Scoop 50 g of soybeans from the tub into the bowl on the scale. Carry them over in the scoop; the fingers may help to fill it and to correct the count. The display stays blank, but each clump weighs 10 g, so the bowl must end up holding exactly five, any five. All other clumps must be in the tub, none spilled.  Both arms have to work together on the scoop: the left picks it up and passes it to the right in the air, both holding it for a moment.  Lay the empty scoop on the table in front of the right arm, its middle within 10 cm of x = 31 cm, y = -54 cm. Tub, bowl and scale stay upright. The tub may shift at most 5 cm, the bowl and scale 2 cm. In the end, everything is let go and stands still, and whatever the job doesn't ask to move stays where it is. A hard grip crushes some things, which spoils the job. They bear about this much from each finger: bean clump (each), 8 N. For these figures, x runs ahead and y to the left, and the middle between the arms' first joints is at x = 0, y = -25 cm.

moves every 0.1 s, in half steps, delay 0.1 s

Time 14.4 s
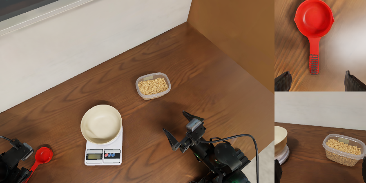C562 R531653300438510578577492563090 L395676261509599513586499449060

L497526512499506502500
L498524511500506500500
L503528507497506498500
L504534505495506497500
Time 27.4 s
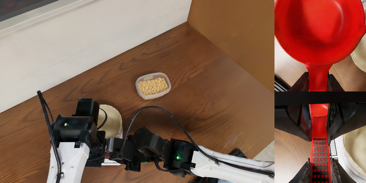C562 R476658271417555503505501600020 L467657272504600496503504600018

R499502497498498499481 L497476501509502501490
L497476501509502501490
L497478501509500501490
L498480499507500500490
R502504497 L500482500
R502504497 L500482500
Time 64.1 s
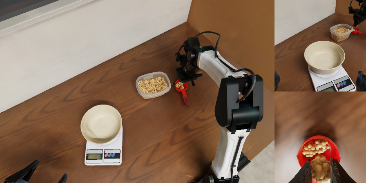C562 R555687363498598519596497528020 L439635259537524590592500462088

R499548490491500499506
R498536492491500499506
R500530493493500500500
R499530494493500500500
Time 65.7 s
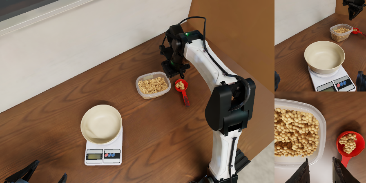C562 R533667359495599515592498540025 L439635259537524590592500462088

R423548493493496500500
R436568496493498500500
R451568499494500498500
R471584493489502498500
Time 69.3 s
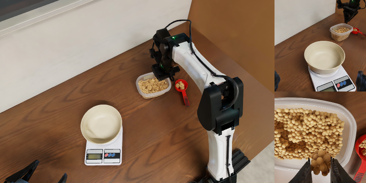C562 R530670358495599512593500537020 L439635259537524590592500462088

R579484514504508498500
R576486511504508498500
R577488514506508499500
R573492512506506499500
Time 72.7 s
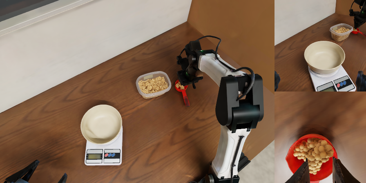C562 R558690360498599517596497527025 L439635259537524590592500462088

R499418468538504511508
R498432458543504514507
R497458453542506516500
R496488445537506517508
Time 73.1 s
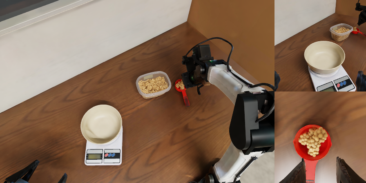C562 R559678356495589544597493525035 L439635259537524590592500462088

R495498442533506519507
R494498443535506520510
R494494446535504520507
R494498446535504520508
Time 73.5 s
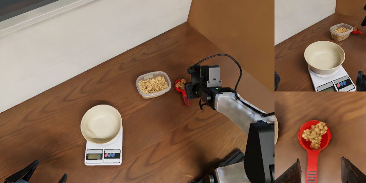C562 R560676348491575566598494521047 L439635259537524590592500462088

R494500446535504520505
R494520458522502517507
R493534471508502513505
R491538485501500510500
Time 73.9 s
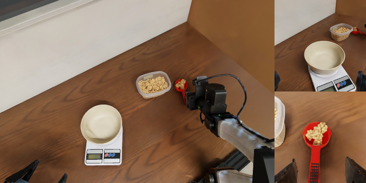C562 R560676342488559580598496518055 L439635259537524590592500462088

R493538488499500509500
R492538490496500509500
R492538490495500508500
R492536490495500508500
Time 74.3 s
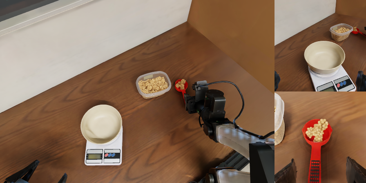C562 R560680341488557581598497517055 L439635259537524590592500462088

R492534490496500507500
R492532490496500507500
R493526493494498506500
R492522495494498506500
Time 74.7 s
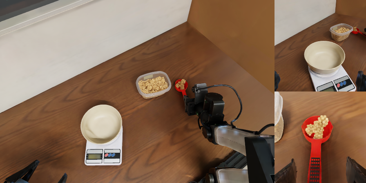C562 R560682340488556582598497517055 L439635259537524590592500462088

R492516497494498506500
R493516496494498506500
R493516496494498506500
R493516496494498506500
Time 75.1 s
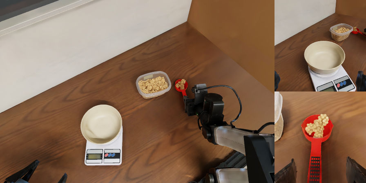C562 R560683340487556582598497517055 L439635259537524590592500462088

R492516495494498506500
R492516495494498506500
R492516497494498506500
R492514497494500506500
R492514497494500506500
R492514497494498506500
R492512497494498506500
R492512497494498506500
R492512497494498506500
R492512497494498506500
R492512497494500506500
R494512498495500504500
R496508499
R494506501
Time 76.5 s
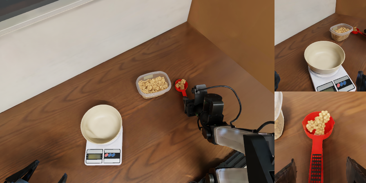C562 R560684339487557581599499517055 L439635259537524590592500462088

R494504501
R494504501
R494504501
R494504501
R494504501
R494502501
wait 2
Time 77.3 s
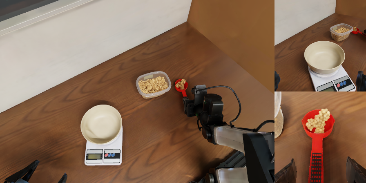C562 R560685339487558581599500517055 L439635259537524590592500462088

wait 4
R499498502
R499498502
hold
R494518501500502500500
R491538499500504500500
R492560495500508500500
R498578484496512499500
R507574478492512497500
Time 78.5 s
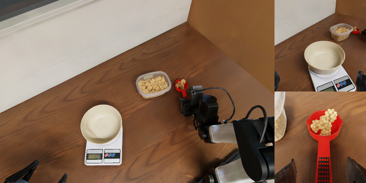C562 R557689341485555582598501518055 L439635259537524590592500462088

R513558480492512497500
R513530487496510495460
R512516489498508496460
R511506490499506497465
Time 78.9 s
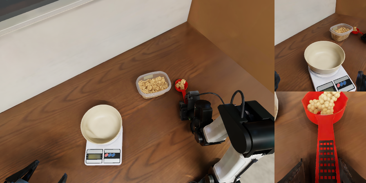C562 R557697340488557581599501514020 L439635259537524590592500462088

R511506490499504497480
R511506490499504497481
R511506490499504497481
R509508489499504497481
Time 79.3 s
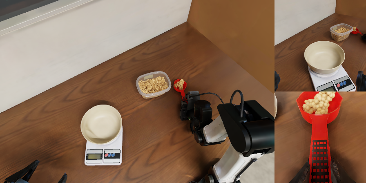C562 R557698340488557581599501514020 L439635259537524590592500462088

R508508491
R509492489
R508476488
R506438487
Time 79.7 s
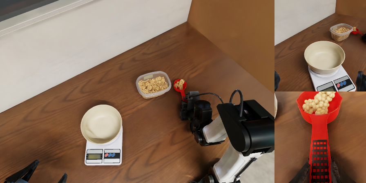C562 R557697339488558580599501514019 L439635259537524590592500462088

R503406492
R501376503508502498490
R500356519517502499490
R492346523522500500490
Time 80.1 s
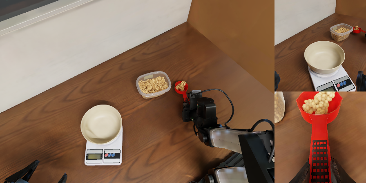C562 R557686334488565575599501514019 L439635259537524590592500462088

R484348518520498499490
R459366497517492499490
R440380482517488499490
R432410472516488501490
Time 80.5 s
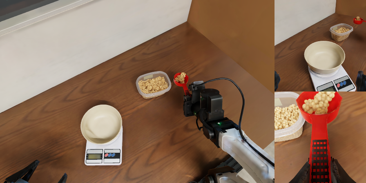C562 R551670332484563576598501520019 L439635259537524590592500462088

R435432472515490503490
R444448473512494500490
R445452471512494500490
R444450473513494502490
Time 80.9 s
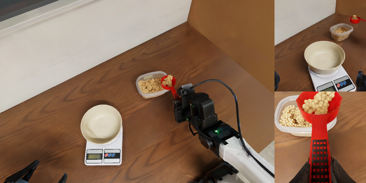C562 R537664323474563573594500533019 L439635259537524590592500462088

R445448474512494503490
R444448473512496503490
R441448473512496503490
R443450474513496506490
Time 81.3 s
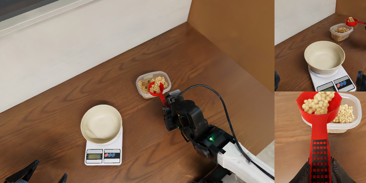C562 R525662315467563570590500543019 L439635259537524590592500462088

R442454476513496506490
R441462473511496505490
R442468476509496504490
R442474476508496503490
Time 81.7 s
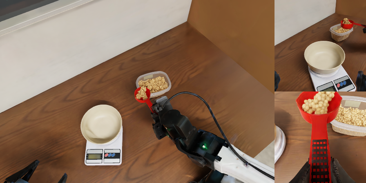C562 R513660308459562567586500552019 L439635259537524590592500462088

R439476477509496504490
R439476480508496505490
R440476482510496507490
R443472484509498508490
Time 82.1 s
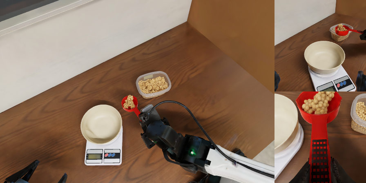C562 R502662301455563563581499559019 L439635259537524590592500462088

R448472488509498508490
R457470493509500508490
R468468501509504508490
R472468503509504508490
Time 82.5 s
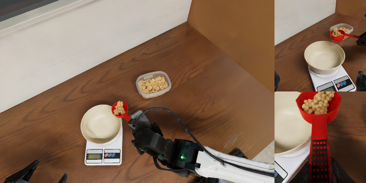C562 R496663297452563561578499563019 L439635259537524590592500462088

R475468505509504508490
R475468505509502508490
R477470506509504508490
R477468506509504508490
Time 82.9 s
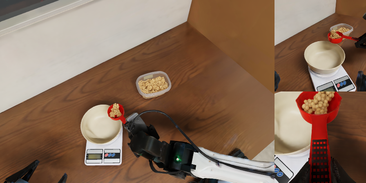C562 R492663295450563560576499565019 L439635259537524590592500462088

R477470506509504508490
R478468507509504508490
R482468510509504508490
R488468511509504508490
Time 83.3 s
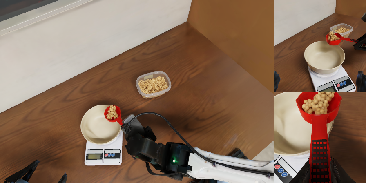C562 R490663294450563559575499566019 L439635259537524590592500462088

R490468512509506508490
R491468513509506508490
R491468513509506508490
R493468514509506508490
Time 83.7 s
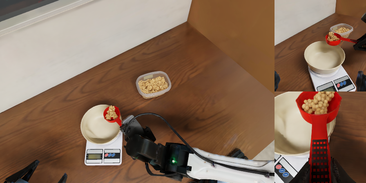C562 R489663293449563559575499566019 L439635259537524590592500462088

R493468514509506508490
R493468514509506508490
R493470514509506508490
R493470514509506508490
R495470516507506507490
R496472514508506505490
R496472514508506505490
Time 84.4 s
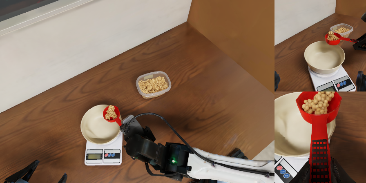C562 R489663293449562559575499566019 L439635259537524590592500462088

R496472514508506505490
R496472514508506505490
R496472514508506505490
R495474511506504506490
R497482508504504505490
R497488505
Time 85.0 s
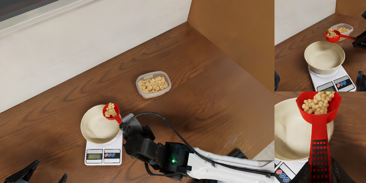C562 R489661295449560561576499565019 L439635259537524590592500462088

R498490503
R498492503
R498492503
R499492502
R499492502
R499492502
R499492502
R499492502
R499492502
R497492501
R499494502
R499494502
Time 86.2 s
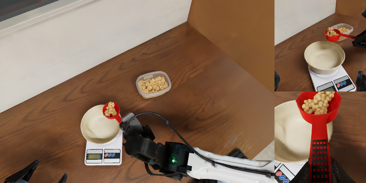C562 R489660295449559562577499564019 L439635259537524590592500462088

hold
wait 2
R482504488491502503490
R465512477480504506490
R446528462466506509490
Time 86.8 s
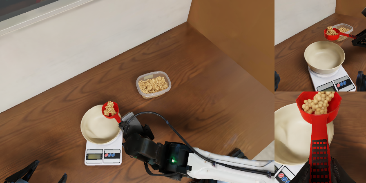C562 R487658295448559562577502563019 L439635259537524590592500462088

R440546453456508509490
R456540462462506506490
R465532465460506507490
R470528469455506507490
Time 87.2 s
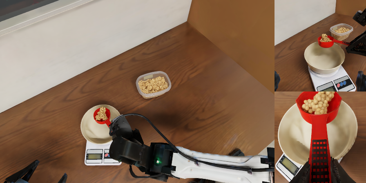C562 R478662290448567553580516558019 L439635259537524590592500462088

R471526471449508509490
R477526473444508509490
R486524481442508508490
R488520485441508507490
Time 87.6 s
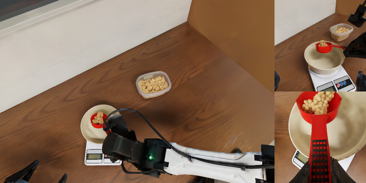C562 R474662287447575540582533548019 L439635259537524590592500462088

R489518483441508507490
R488516482439506506490
R489514483439506506490
R492510487440506508490
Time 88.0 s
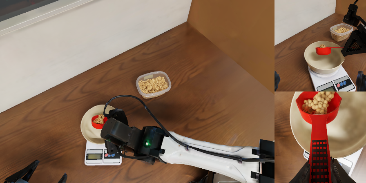C562 R473662288446581523583547531019 L439635259537524590592500462088

R493506488440506508490
R493502488438504507490
R492500490438504507490
R492498490437504509490
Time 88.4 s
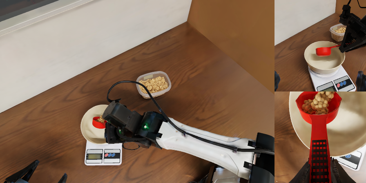C562 R472660290443582506582556511019 L439635259537524590592500462088

R495498492437504509490
R495496492437504509490
R496496495437502512490
R495496497437502512490
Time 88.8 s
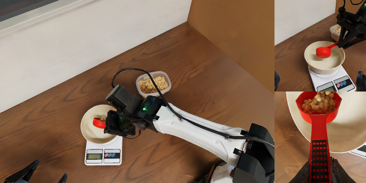C562 R472658293440579489580560491019 L439635259537524590592500462088

R498496499437502512490
R497494501436504513490
R497492501436504513490
R497490501436504513490
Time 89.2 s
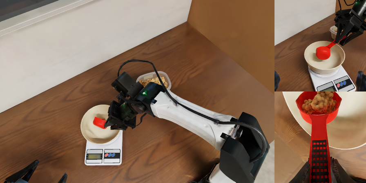C562 R472657297435571473576558470019 L439635259537524590592500462088

R497494493449500512490
R497494493455500511490
R500494493456500509490
R500494500455502511490
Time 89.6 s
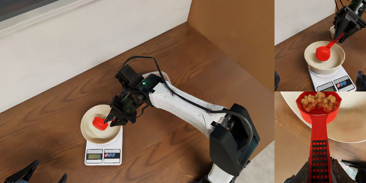C562 R472656299432563463573554457019 L439635259537524590592500462088

R502498497463500509490
R502498497461500508490
R502498497460500507490
R502498501460502507490
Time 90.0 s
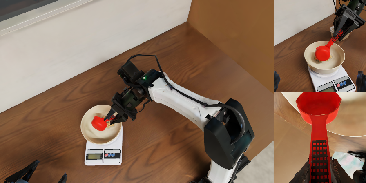C562 R472655301429556457570550449019 L439635259537524590592500462088

R504502498467502507490
R503502492476500508490
R502502489480498506490
R502506489482498505490
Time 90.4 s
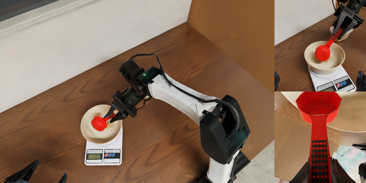C562 R472654301427551454568547444019 L439635259537524590592500462088

R503508492483498503490
R503508492483498503490
R503508492484498502490
R503510492484498502490
R503510492486498503490
R504510491484498502490
R504510491484498502490
R504510491484498502490
R504510491484498502490
R506494487495494504490
R511478483504490505490
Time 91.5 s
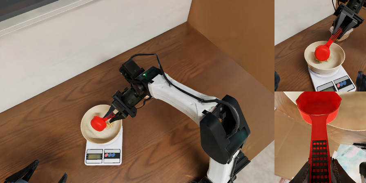C562 R472654301428551453569546444019 L439635259537524590592500462088

R512452482521484509490
R513430480537480512490
R519424482550476516490
R527428484556474517490
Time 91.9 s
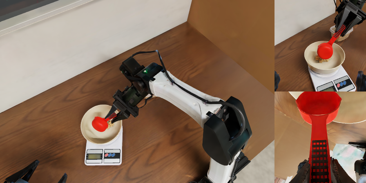C562 R474647299430555454571552453019 L439635259537524590592500462088

R536454488558472517490
R548478493558472514490
R559500498557472511490
R571520501554474509490
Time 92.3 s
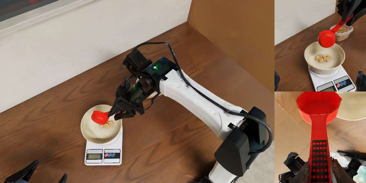C562 R478640299430561461571566476019 L439635259537524590592500462088

R581538508552474505490
R581546508552474505490
R579544506553472506490
R578542505555470507490
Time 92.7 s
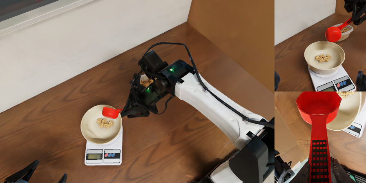C562 R491644301432568473570571503019 L439635259537524590592500462088

R578540505555470507490
R578540505555470507490
R578542505553470506490
R576542504552470508490
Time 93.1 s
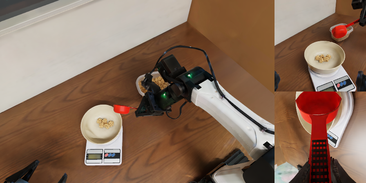C562 R503648304431571485565569530019 L439635259537524590592500462088

R575542501551468507490
R575542499552468505490
R572540499553468506490
R570540498553468506490
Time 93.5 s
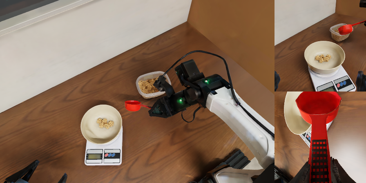C562 R515653308430572497559560554019 L439635259537524590592500462088

R569542497551466507490
R567542496551466507490
R561542494551464509490
R557542494552464512490
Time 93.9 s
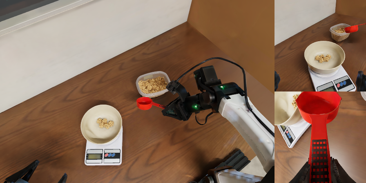C562 R527658311430571507554546571019 L439635259537524590592500462088

R552546493553464513490
R548552493552464515490
R536566492548464515490
R526578493543466514490
